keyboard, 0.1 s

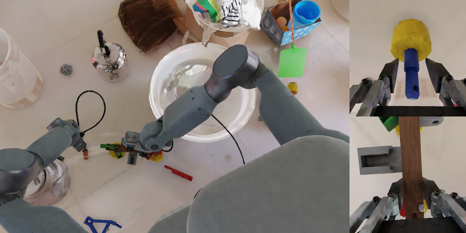R -146 1090 203, -26 96 2, 9 0 100, 28. L -496 1106 312, -37 86 34, -68 0 -73, 43. Camera 1198, 0 95 31, 100 0 0

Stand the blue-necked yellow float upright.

R> x28 L> a2 f4 w1 x1
